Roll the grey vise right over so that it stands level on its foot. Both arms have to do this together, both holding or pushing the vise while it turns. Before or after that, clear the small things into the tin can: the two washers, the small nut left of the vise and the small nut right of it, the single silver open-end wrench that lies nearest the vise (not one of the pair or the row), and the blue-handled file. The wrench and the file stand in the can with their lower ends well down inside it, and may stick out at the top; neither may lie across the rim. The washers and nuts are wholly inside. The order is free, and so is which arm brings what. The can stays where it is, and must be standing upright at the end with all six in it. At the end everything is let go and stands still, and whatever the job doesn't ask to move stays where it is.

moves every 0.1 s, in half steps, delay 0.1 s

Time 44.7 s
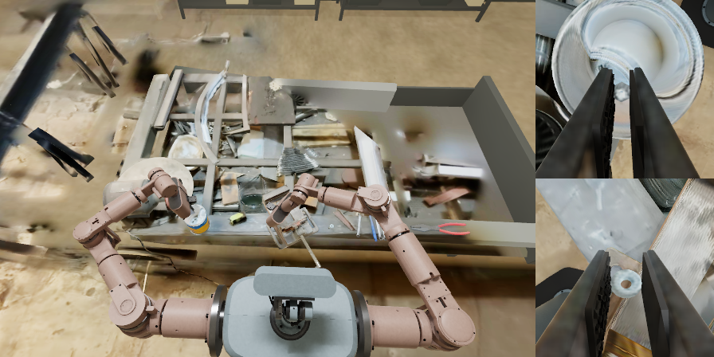C557 R500809395471593521558500582017e584705353 L412797397514599505530500405007e355717341

R427580489 L508598503
R449564491496502505500 L510584500
R472558494495504504500 L511568499
R484536495 L508544499
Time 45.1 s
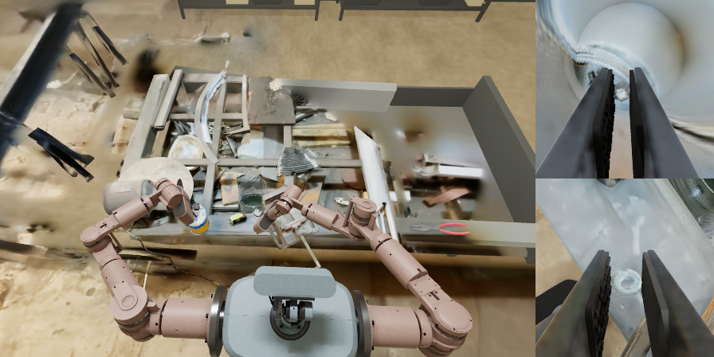C557 R486823395469592522556499583017e574729346 L412815398513599504530500405007e357725340

R489522494 L504524498e505522496
R495510496499502502514 L501512498500500500520e502516497
R497504498500502500511 L501504498500500500520
L500500500500500500507
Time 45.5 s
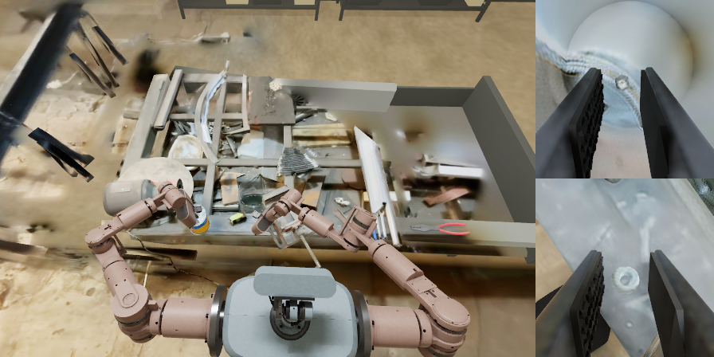C557 R485827395469592522557500582027e571739341 L413820397513599504530500405023e358728340

hold
hold
hold
Re504492505
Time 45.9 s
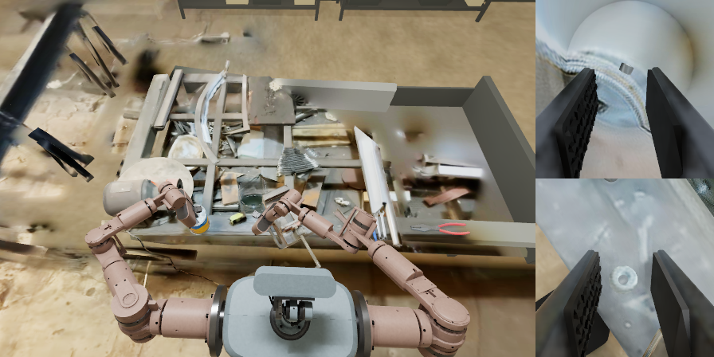C557 R485827395469592522558500582028e570740340 L413820397513599504530500405027e358728340

Re504492505
Re504492505
Re504492505
R507488498 L500484500
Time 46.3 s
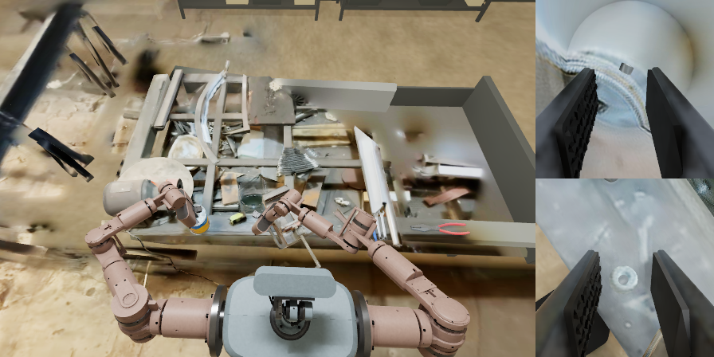C557 R485827395469592522558500582028e571740340 L413820397513599504530500405027e358728340

R514476495 L498468499
R531456499498498499500 L495436496
R548440500 L494410495
R572426505500500497512 L506398495
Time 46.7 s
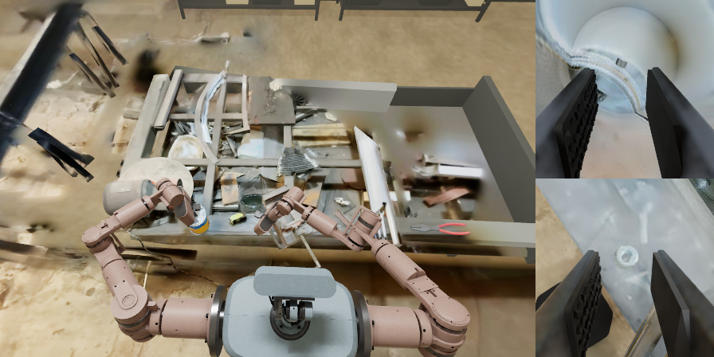C557 R489821392469593520557501582028e577740343 L413811396513599503530499405027e357725341

R588420507498500496512 L519396495
R601434510496500492500 L552426495
R611450510495500491500 L579456496e542496537
R621472507493502489500e577496512 L606496494500502503513e571516552
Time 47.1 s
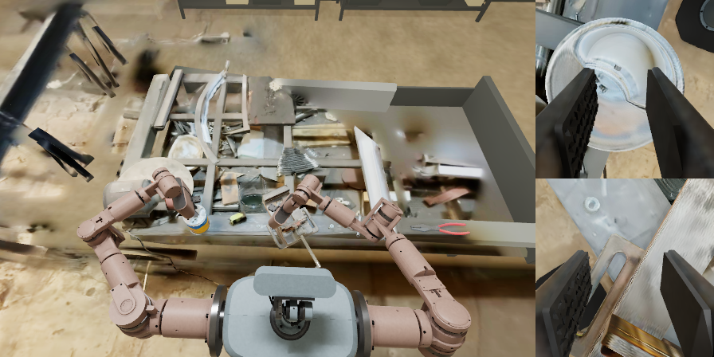C557 R507806393473595517556501583040e593737349 L420792396513599504532500405027e359718344

R629486504493502487500e576502506 L625524496498502506513
R630500499491498485500 L630544495497504508500
R627502502491494485500 L630554495497504510500
R616512504493482487500 L629560494497504510500
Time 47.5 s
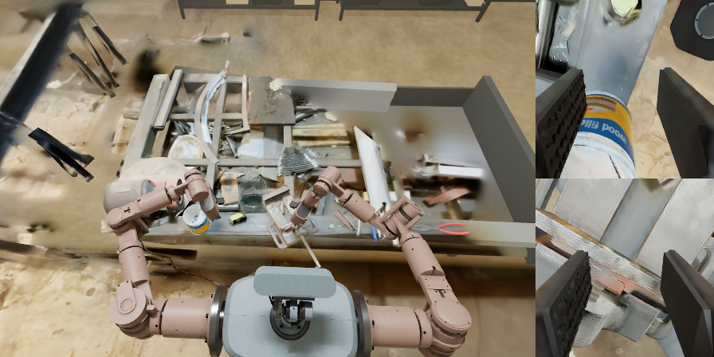C557 R533804393482598511555501584040e608736351 L444798395508600503532500405039e378721355

R602516503497470488500 L629560494497504510500e640532535
R589524503499456489500 L622560493495502509500e640534522
R578530504499444489500 L619560491497502508500
R572534505499440489500e529506492 L597552492498502506500
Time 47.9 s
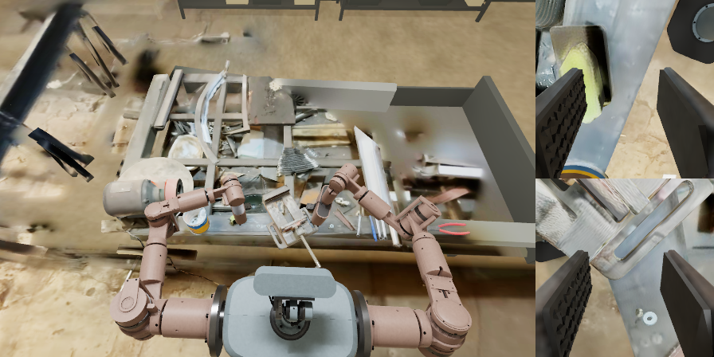C557 R553808393489599505527499596040e620734351 L469810395501600501531500405039e405727362

R569534505500438490500e526508492 L577546492
R566534503499438492500 L551532494
R568534504499436492500 L531522496
R558530504499446492500 L514510498
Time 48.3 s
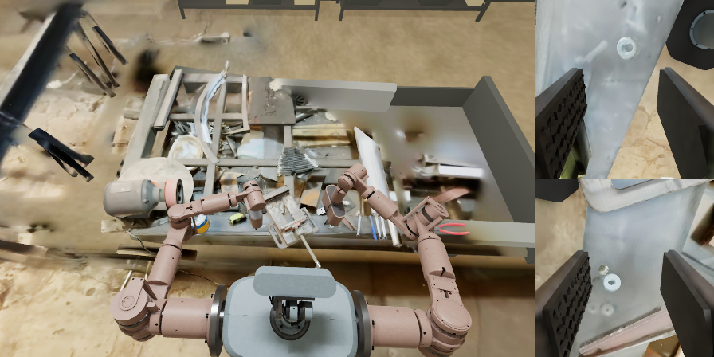C557 R567814395495600501476498597040e626734350 L483819394499600500531500405039e421730362

R550526504499456492500 L504502498
R534516501499468494500
R522510502500482497500
R510506503501492498500
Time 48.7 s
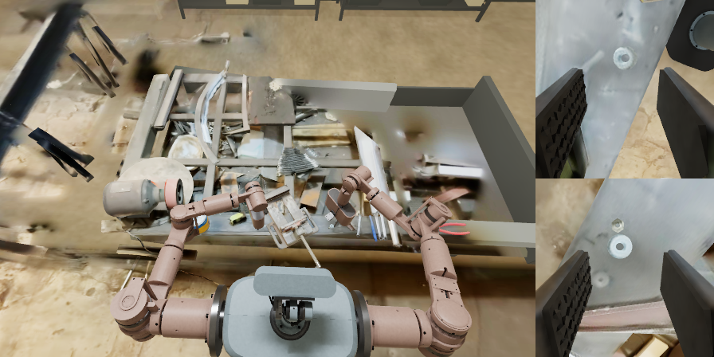C557 R576819394500600499448501586040e629734349 L484819394499600500531500405039e423730362

R504502501
hold
hold
hold
